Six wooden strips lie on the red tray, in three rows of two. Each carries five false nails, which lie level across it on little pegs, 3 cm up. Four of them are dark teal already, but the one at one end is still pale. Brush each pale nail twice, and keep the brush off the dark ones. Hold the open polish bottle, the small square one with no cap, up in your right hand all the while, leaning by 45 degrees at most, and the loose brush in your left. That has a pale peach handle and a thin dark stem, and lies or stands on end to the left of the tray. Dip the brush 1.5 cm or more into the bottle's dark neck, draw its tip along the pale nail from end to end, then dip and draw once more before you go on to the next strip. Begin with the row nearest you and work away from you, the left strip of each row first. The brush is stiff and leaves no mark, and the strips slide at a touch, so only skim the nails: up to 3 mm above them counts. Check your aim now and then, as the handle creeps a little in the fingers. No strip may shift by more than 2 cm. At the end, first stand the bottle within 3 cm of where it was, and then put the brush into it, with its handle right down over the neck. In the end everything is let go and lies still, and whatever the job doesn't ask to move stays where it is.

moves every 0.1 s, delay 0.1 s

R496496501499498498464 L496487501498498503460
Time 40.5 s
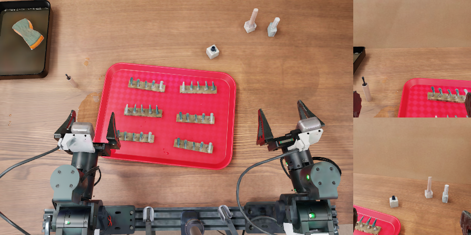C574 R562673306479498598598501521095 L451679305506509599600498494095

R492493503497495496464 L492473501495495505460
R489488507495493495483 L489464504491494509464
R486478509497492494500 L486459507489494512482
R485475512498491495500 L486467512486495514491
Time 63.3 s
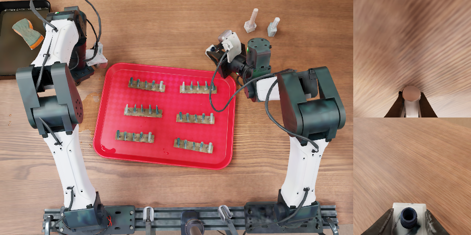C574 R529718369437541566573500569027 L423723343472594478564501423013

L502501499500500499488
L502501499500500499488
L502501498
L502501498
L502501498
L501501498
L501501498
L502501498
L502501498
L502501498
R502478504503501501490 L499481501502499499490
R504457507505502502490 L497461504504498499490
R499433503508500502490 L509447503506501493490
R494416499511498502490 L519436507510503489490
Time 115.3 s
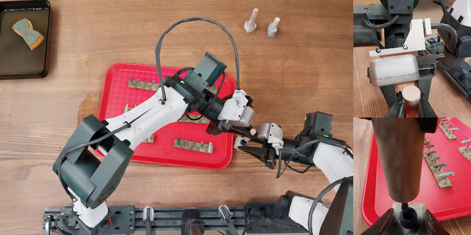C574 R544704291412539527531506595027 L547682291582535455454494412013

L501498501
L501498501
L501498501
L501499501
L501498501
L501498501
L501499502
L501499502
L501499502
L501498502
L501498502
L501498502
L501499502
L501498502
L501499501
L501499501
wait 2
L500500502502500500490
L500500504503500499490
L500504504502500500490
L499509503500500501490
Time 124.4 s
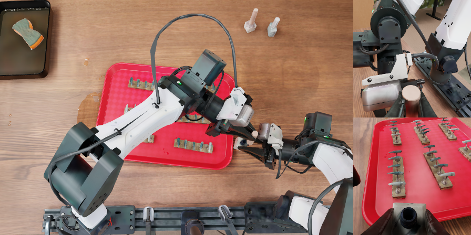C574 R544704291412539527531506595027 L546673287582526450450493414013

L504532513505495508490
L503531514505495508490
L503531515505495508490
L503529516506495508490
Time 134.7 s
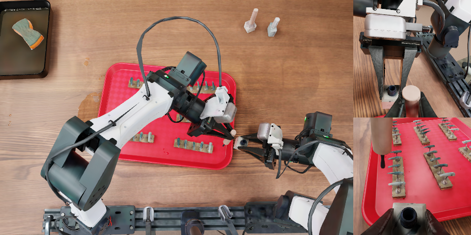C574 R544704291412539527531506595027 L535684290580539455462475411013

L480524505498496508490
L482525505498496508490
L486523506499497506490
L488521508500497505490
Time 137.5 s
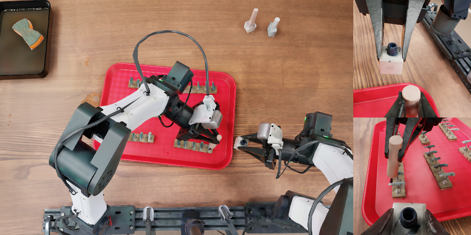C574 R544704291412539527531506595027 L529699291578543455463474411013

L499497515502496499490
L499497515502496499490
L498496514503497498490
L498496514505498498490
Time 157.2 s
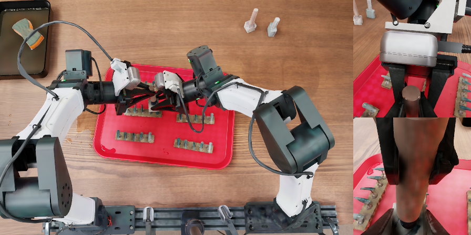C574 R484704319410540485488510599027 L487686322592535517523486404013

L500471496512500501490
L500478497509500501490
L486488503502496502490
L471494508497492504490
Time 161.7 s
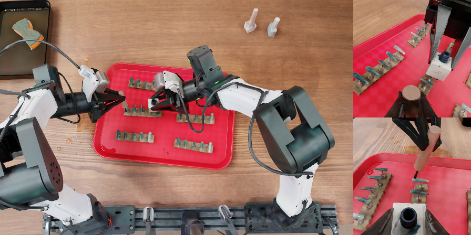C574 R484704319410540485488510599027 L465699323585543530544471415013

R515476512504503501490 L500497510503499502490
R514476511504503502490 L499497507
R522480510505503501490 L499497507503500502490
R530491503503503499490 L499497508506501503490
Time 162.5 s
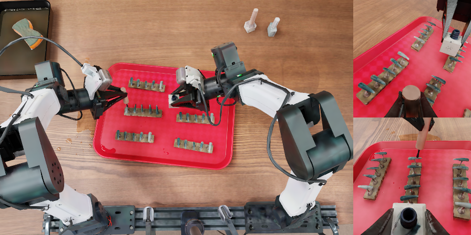C574 R499702321411544491496513599027 L466699326585542531543478413013

R541490503508502501490 L499496511507500503490
R541492501508502501490 L499496511504499502490
R537492499508502501490 L501482509503501502490
R533492498508501501490 L503467509504503502490
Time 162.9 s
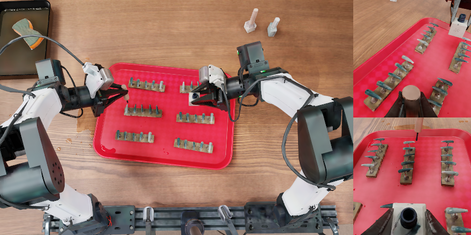C574 R514701322411546497502510599027 L467698327585542532542484410013

R527492497507501501490 L503458512507504502490
R527493497507501502490 L512456511510506503490
R528493495506502502490 L522459507508508504490
R527493495506502502490 L527463504506509503490
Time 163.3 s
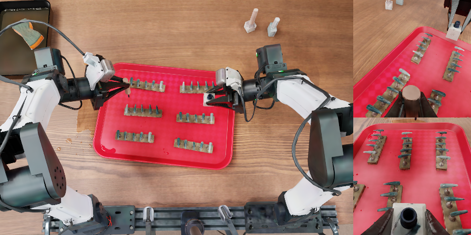C574 R524701321411546502505507600027 L470689329587542528537485408013

R525493494506502502490 L530467504506508503490
R524492493506502502490 L532472505507508503490
R524493492506502502490 L536473504506507503490
R517493495506501502490 L525478506506504503490
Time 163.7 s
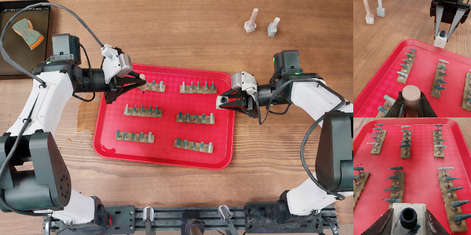C574 R533701319411546506509506599027 L483681327589541517524489404013

R516494495506501502490 L525482505504503502490
R516494493505501502490 L529485505503504502490
R519495492505502503490 L538485503502506501490
R513494495505502502490 L526487505501503501490
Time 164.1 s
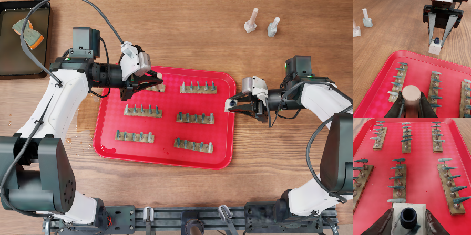C574 R539701317411545509512504599027 L494678326591541510514492401013

R511495495505501502490 L526490505500502501490
R510494494504502502490 L530492505501503501490
R513496494504502502490 L539491503501506501490
R509495496503502502490 L528494504499503502490
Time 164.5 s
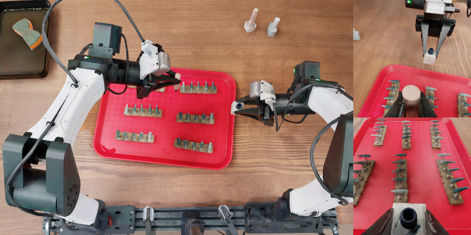C574 R543701315411544512514502599027 L505675324592539503506494400013

R508496497504501502490 L528495505500503501490
R507496496503502502490 L531494505501503501490
R509496495503502502490 L539493502502505501490
R507496496502502502490 L530494504501503501490
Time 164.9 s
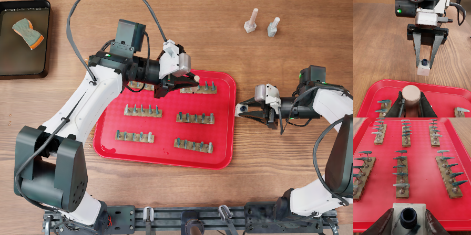C574 R546702313411543514516501599027 L516674322592538494496494400013

R506496497502501502490 L529494504501504500490
R505497496502501502490 L533494503501505499490
R506498496502502502490 L539493499501507498490
R501498500502500503490 L541495496502509498490
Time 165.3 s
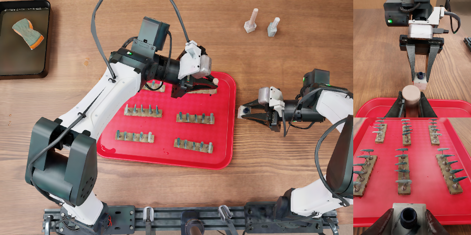C574 R547702312411543515517500599027 L527673320592537486487495401013

R496497505501497505490 L540496496502509498490
R495499505500497505490 L536498497502509499490
R497502507499498504490 L531500498501508499490
R497503505499498503490 L525500500502507499490
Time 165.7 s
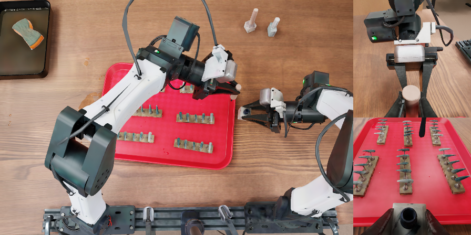C574 R547703312410540514516502599027 L540674316590536475475495403013

R497504505498498502490 L522501501502506498490
R497502504 L518500502503506498490
R497499505 L516500502502506498490
R498497505 L511504502503505497490
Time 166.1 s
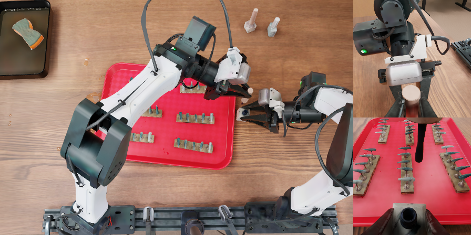C574 R547705312409540512515504599027 L546676314588536468468495405013

R498497505 L507506501504504496490
R499497505 L504507500503503497490
R499497505 L503506500502502498490
R499498504 L503510499
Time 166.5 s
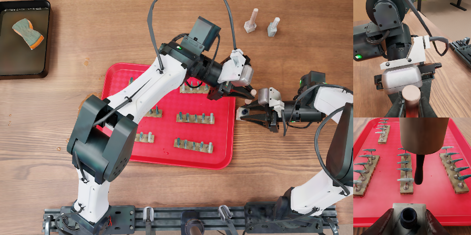C574 R547704312409539512514504599027 L548677314587534465464498407013

R499499502 L502513499499501501490
L501513499
L501514499
L502514499497500502490
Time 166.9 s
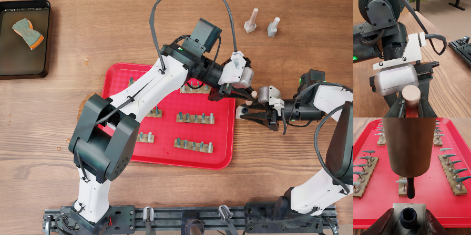C574 R547704313409539511514504599027 L549678313587534464462499407013

L502513499497500502490
L501510500
L501508501
L500507501
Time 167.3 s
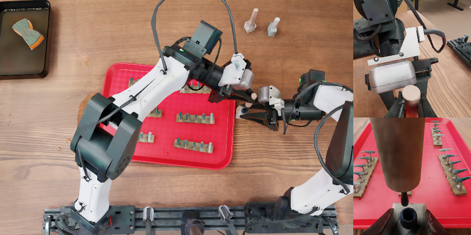C574 R547704313408539511514504599027 L549680313587534463462497408013

L501507501
L501507501
L500506501
L500504501
hold
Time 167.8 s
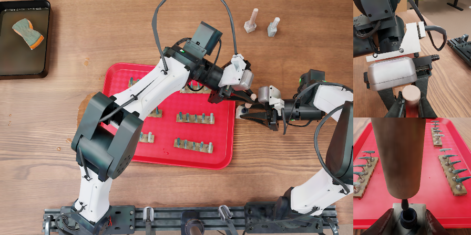C574 R547704313408539511514504599027 L549681313586534463462496408013

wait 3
L500502501502500500490
L500503501503501499490
L500506501502501500490
L500509501
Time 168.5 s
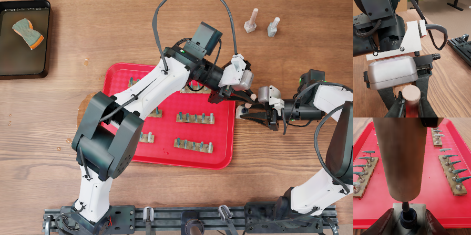C574 R547704313408539511514504599027 L549682313586534463462496408013

L500509501501501501490
L500508500
L500508500501500501490
L500507500
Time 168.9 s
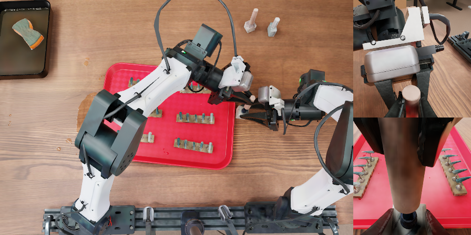C574 R547704313408539511514504599027 L549684313586534462462495408013

L500509500500500501490
L500511501499500502490
L500509501
L500506501
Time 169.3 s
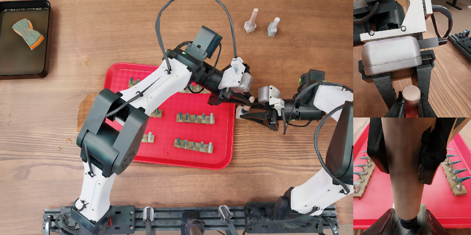C574 R547704313408539511514504599027 L549687313586535462462493408013

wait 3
L499488500504500499490
L499476499506500497490
L498466498508500495490
L498456497510500494490
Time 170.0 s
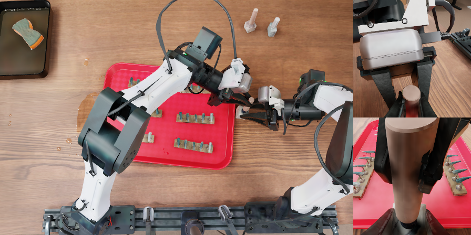C574 R547704313408539511514504599027 L549688313586535462462493408013

L497455497510500494490
L498462497509500495490
L485472505504497500490
L473478513501493505490
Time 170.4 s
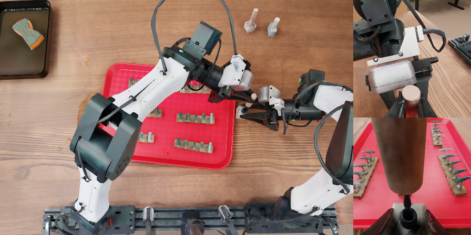C574 R547704313408539511514504599027 L549680312587534463461498408013

L469490513499493507490
L469499514498493507490
L475503509498495506490
L475511505496495507490
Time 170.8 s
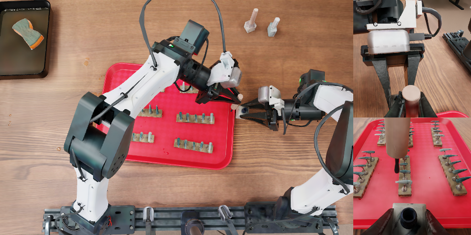C574 R547704313408539511514504599027 L540683313584539464468484407013

L472519503493495509490
L475519502494496508490
L480518503496497506490
L483520503495497505490
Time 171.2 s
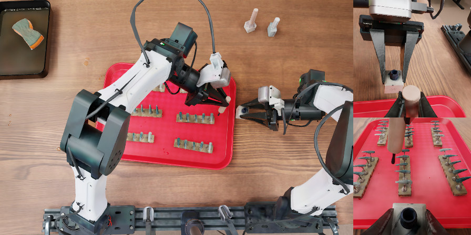C574 R547704313408539511514504599027 L534687313582543464473473407013

L485522502495497505490
L486521503495497505490
L489517504498498503490
L491514506499498502490
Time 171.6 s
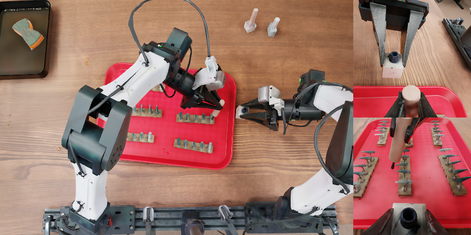C574 R547704313408539511514504599027 L531693313581545463476467409013

L496509502501500499490
L501505499502502497490
L504502497502503496490
L504500496502503495490
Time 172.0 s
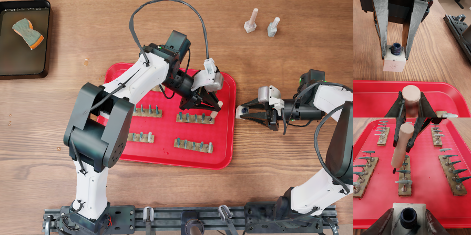C574 R547704313408539511514504599027 L530697313581545462476466409013

L503501496501502496490
L502503494499502497490
L502505494498502498490
L502506494498502499490
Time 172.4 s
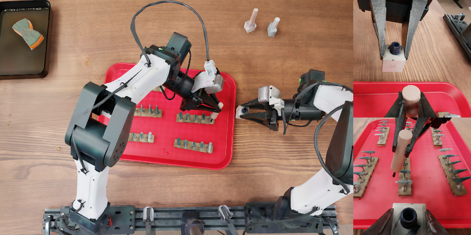C574 R547704313408539511514504599027 L530698313581544462475467409013

L502503495
L501500496
L500499497
L500499497
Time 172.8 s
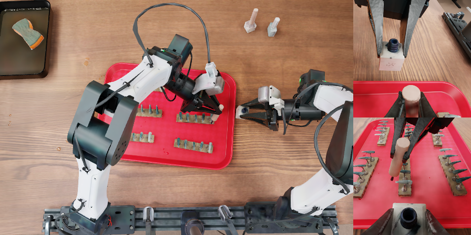C574 R547704313408539511514504599027 L531699312580544460474466410013

L500499497
L500499498
L500498498
L500498499
hold
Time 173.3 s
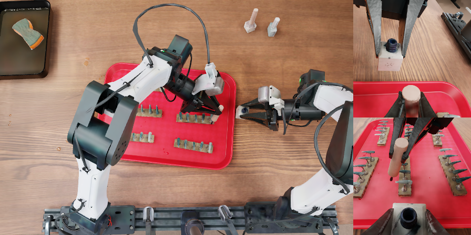C574 R547704313408539511514504599027 L531699311581544460473466410013

hold
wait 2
L496498508502498499490
L493496515505497498490
L494496516504496498490
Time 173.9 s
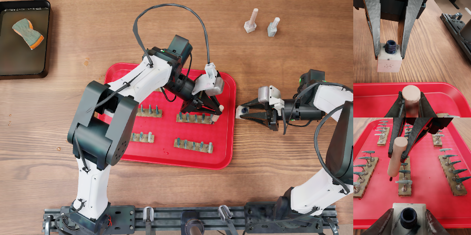C574 R547704313408539511514504599027 L531699311581543460473467410013

L495496517504496498490
L496496516503496498490
L497496515502496499490
L497496516503496499490
